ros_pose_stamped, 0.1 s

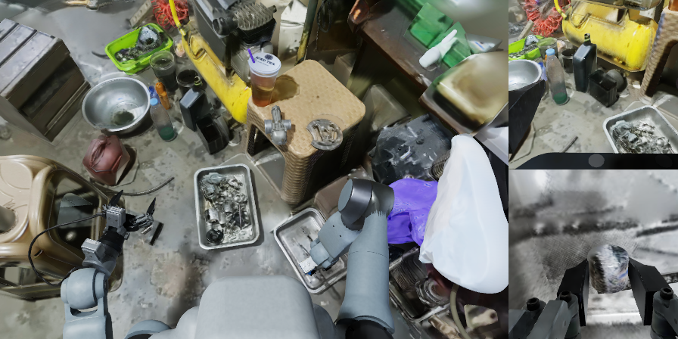R 302 -286 24, 8 -15 -98, 88 47 0, 30. L 421 331 521, 93 -25 -27, -26 -97 0, 101. Camera 35 6 1474, 43 -2 -90, -3 -100 1
right_pose: {position: {x: 0.3020, y: -0.2863, z: 0.0236}, orientation: {x: 0.513, y: 0.854, z: -0.045, w: 0.076}}
right_gripper: {position: 0.0304}
left_pose: {position: {x: 0.4206, y: 0.3312, z: 0.5214}, orientation: {x: 0.789, y: -0.105, z: 0.600, w: 0.078}}
left_gripper: {position: 0.1014}

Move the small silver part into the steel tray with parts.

right_pose: {position: {x: 0.3019, y: -0.2812, z: 0.0345}, orientation: {x: 0.513, y: 0.854, z: -0.044, w: 0.076}}
right_gripper: {position: 0.0000}
